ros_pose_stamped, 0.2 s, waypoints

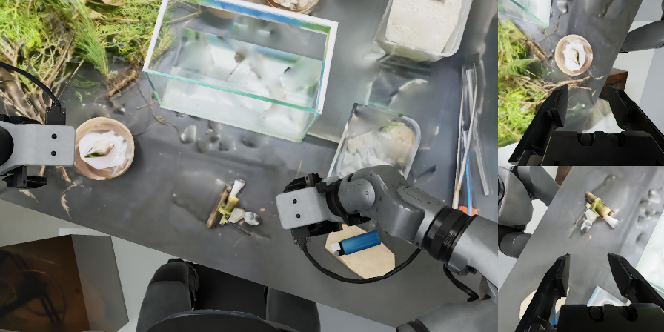R 197 -100 65, -9 49 -86, 97 24 3, 54. L 257 251 158, 4 -23 -97, -100 -2 -4, 54. Camera 146 5 850, 15 -4 -99, 1 -100 5
right_pose: {position: {x: 0.1971, y: -0.0997, z: 0.0648}, orientation: {x: -0.592, y: -0.762, z: -0.172, w: 0.195}}
right_gripper: {position: 0.0543}
left_pose: {position: {x: 0.2569, y: 0.2510, z: 0.1582}, orientation: {x: 0.709, y: -0.695, z: 0.095, w: 0.066}}
left_gripper: {position: 0.0545}

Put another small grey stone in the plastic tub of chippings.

right_pose: {position: {x: 0.1931, y: -0.0712, z: 0.0599}, orientation: {x: -0.592, y: -0.762, z: -0.160, w: 0.205}}
right_gripper: {position: 0.0548}
left_pose: {position: {x: 0.2570, y: 0.2510, z: 0.1582}, orientation: {x: 0.710, y: -0.694, z: 0.095, w: 0.065}}
left_gripper: {position: 0.0552}
